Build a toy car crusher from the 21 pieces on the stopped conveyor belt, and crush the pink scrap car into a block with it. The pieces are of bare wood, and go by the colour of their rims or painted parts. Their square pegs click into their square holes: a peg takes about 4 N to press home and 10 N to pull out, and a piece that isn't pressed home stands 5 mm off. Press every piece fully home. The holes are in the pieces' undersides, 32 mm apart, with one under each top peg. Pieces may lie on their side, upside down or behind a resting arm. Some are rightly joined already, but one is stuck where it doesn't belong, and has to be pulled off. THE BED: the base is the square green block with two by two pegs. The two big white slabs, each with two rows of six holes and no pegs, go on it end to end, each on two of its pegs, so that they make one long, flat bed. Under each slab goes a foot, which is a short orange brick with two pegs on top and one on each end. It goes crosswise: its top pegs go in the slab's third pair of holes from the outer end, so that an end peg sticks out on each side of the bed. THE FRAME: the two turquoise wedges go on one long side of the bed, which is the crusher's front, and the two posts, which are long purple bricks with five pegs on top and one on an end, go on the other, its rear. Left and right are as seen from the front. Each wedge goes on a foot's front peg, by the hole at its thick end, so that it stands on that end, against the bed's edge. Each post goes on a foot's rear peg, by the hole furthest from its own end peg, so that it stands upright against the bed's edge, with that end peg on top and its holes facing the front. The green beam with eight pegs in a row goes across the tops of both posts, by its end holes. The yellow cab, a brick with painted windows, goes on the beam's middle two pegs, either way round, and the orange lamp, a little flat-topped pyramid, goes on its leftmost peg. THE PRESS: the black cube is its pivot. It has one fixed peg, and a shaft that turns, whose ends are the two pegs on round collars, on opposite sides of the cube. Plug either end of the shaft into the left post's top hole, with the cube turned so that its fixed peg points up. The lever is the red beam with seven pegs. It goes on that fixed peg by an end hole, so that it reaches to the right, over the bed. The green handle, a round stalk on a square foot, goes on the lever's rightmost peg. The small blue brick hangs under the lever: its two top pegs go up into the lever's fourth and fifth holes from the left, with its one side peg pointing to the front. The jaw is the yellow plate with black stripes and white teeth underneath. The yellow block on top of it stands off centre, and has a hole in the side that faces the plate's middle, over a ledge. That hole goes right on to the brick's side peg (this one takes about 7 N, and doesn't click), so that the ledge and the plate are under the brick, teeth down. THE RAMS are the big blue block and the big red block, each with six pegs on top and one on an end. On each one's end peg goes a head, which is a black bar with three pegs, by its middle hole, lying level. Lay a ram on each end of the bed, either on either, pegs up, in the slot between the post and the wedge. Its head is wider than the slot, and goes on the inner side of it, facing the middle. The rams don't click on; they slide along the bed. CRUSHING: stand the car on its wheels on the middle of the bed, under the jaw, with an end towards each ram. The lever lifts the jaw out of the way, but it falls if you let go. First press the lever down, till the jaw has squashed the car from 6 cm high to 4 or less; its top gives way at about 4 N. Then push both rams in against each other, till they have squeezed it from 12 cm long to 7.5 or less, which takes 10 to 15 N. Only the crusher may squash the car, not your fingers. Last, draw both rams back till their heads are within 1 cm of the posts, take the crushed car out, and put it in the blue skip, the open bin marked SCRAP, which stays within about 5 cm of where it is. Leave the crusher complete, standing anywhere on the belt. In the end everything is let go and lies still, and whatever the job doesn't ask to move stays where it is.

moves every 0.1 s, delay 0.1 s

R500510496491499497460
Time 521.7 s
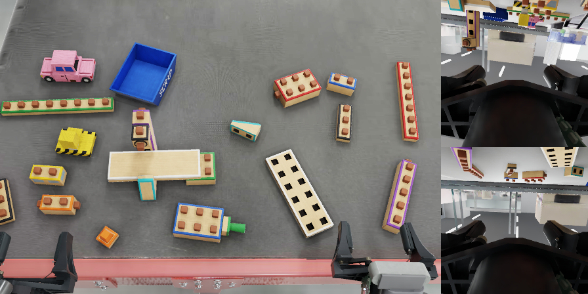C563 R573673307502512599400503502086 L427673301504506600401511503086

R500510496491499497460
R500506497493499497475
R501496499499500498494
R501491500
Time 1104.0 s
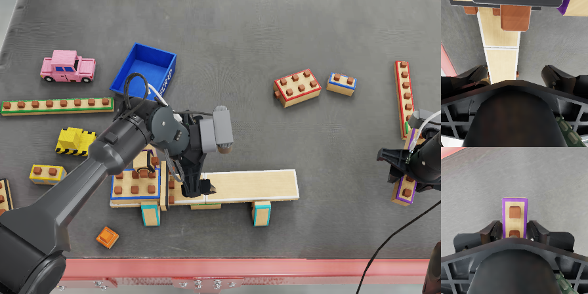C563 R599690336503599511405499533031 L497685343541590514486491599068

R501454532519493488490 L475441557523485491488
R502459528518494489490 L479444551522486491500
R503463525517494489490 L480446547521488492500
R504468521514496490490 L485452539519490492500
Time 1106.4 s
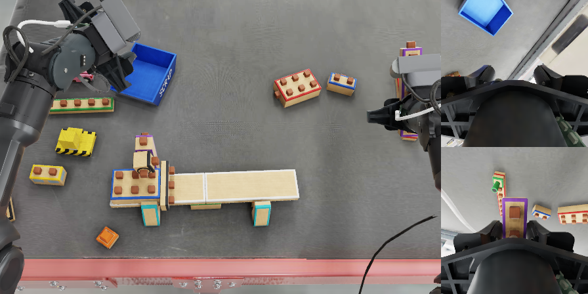C563 R593662358523577560403523507031 L459644383523559577447441561057

R497461517517494491490 L476432515526493497500
R497459518518493490490 L473428514527492497500
R498463516516495492490 L478434512524493497500
R496459517517494491490 L475427510526493497500
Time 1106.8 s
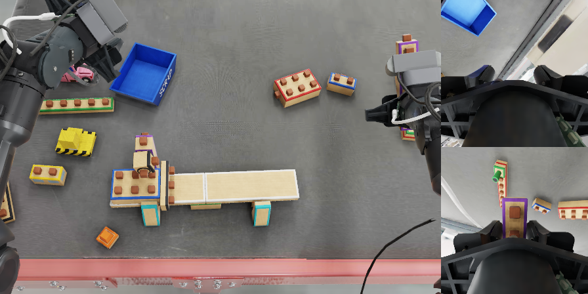C563 R592659361523572566404529503031 L452637386517551584445434551057

R493456518519492490490 L470420509529492498500
R494458516518493492490 L475426507527494498500
R493457516519493492490 L474423506529493498500
R491455517519492491490 L471419504530493499500
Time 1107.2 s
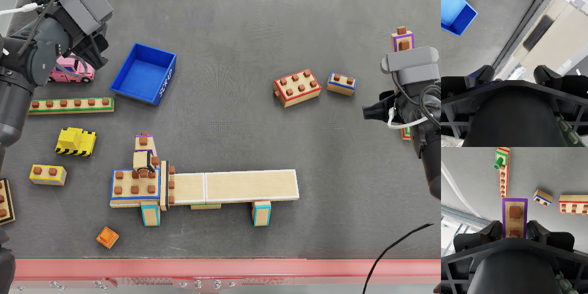C563 R591656363524567570406533500031 L446631387512544589443430543057

R492457515518493492490 L477425502528494498500
R490455515519492492490 L475422500529494499500
R492459513517493494490 L481429499526496499500
R490457513518492493490 L479427498527496500500
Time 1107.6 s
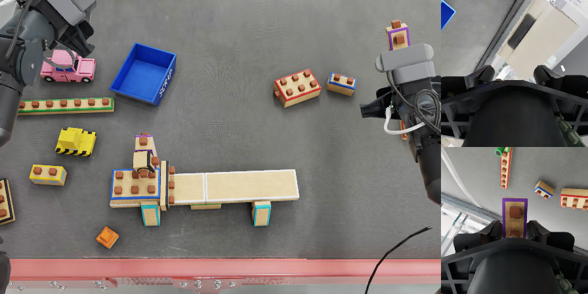C563 R589653365523561576408538497031 L440623389507534594442425532057

R487454514519491492490 L476419494530495501500
R488456513518492493490 L480424493528496501500
R487454513519491493490 L480420490529496501500
R486454512519491493490 L481422489529497501500
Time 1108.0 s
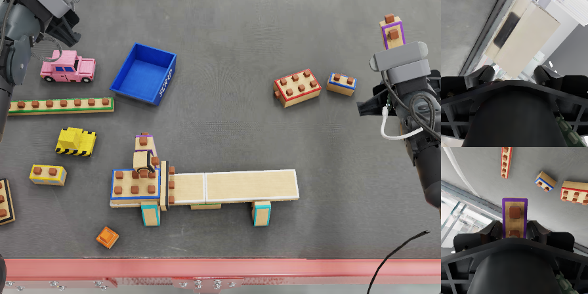C563 R586650367521556580410542494031 L435616389502525597442421521057

R488457510517492494490 L485430490526498501500
R489459509516493495490 L488435490524499501500
R489459508516493495490 L489436488524499502500
R487459508517492495490 L489434487524499502500
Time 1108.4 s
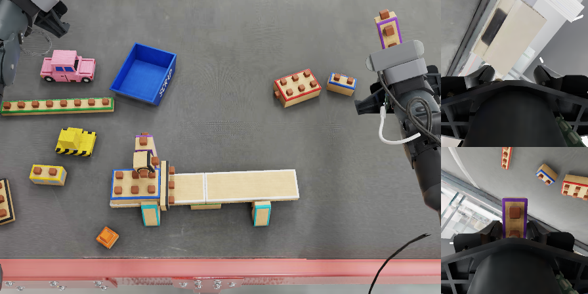C563 R584647368519551584411546492031 L431609389499516599443419513057

R486458509517492494490 L489433486525499502500
R487458508517492494490 L490436485524499502500
R488459508516493496490 L491437485524500502500
R488459507516493497490 L492440485522500502500
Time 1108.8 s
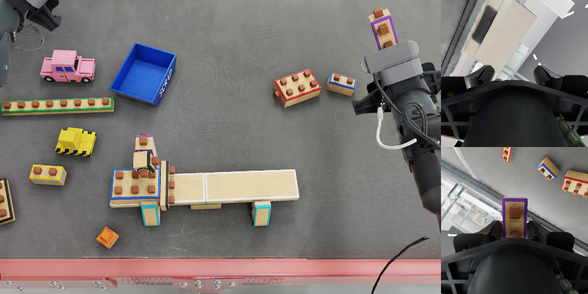C563 R582645368518548586414549490031 L429604388497510599444417507057

R488460507516493497490 L493442486522500502500
R487460506516493497490 L494443485521500502500
R487460506515493497490 L494443485522500502500
R489461506514494497490 L495445485520500502500
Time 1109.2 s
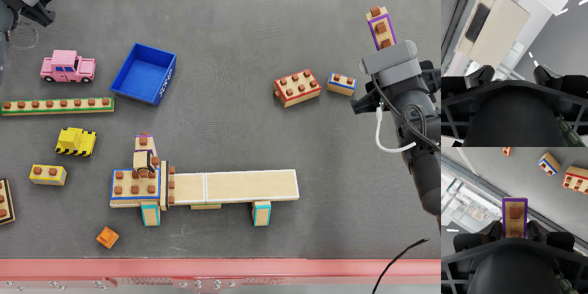C563 R581644369516545588414551489031 L428601387496506600445416503057

R490462505514495498490 L496448486519501502500
R491462505514495499490 L498450487518501502500
R491462505514496499490 L498450486518501502500
R492463505514496499490 L498451486518501501500
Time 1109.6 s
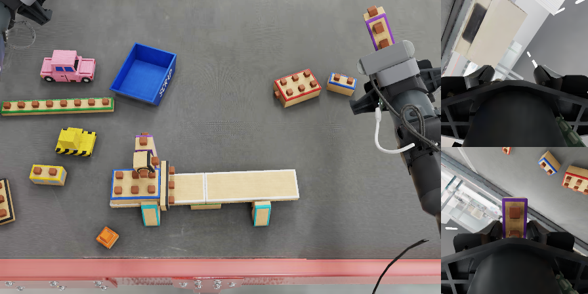C563 R581644369516545588415552488031 L427600387496504600446416501057

R492463505514496499490 L499451487518502501500
R492463505514495499490 L499451487518502501500
R491463505514495499490 L498451487518501501500
R491464505513495499490 L498451487518501501500
